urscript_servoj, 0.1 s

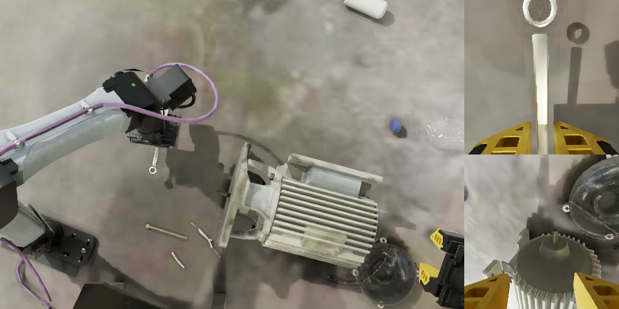R joints -32 82 77 -78 -21 52, 252 -398 190, 29 24 -93, -94 -9 -32, 44. L joints -27 106 74 -60 0 -40, 288 160 51, -3 2 -100, 22 -98 -2, 12. Camera 176 -56 861, 16 6 -98, 37 -93 0
servoj([-0.5594, 1.4316, 1.3439, -1.3589, -0.3619, 0.9013]) # right
rq_move(135) # right
servoj([-0.4778, 1.8574, 1.2949, -1.0439, 0.0016, -0.6958]) # left
rq_move(223) # left

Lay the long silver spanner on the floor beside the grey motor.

rq_move(132) # right
servoj([-0.5739, 1.8393, 1.2674, -1.0100, 0.0087, -0.7829]) # left
rq_move(255) # left
